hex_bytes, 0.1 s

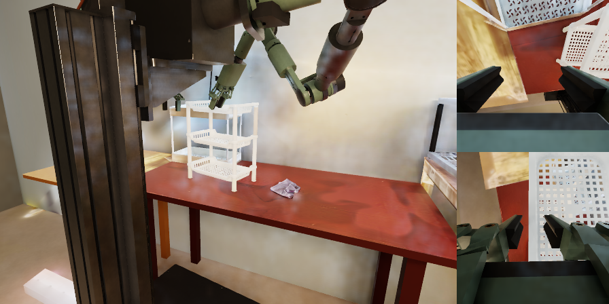R -49 79 1087, -42 85 32, 60 0 80, 33. L -280 126 1319, -1 100 -4, 83 -1 -56, 75. Camera 429, 0 24 97, 100 -1 0

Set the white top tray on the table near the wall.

80E7FC7FA80A80F7FFFFF800800800800800800000
